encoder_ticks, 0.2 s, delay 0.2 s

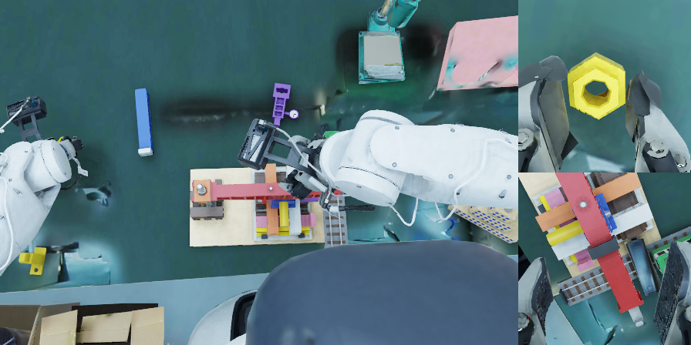R joints 16 -52 -7 -116 1 15 64, 374 -18 304, 23 36 -90, 90 -44 6, 62. L joints 33 -34 -16 -70 -1 28 -31, 524 465 80, 48 16 -86, 31 -95 0, 31. Camera 170 52 1050, 26 -2 -97, -7 -100 0
2225,1455,1971,723,2057,2218,2772,62,2425,1661,1863,1247,2037,2363,1700,31

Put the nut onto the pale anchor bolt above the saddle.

2225,1455,1971,723,2057,2218,2772,63,2413,1751,1878,1029,2072,2392,1663,0
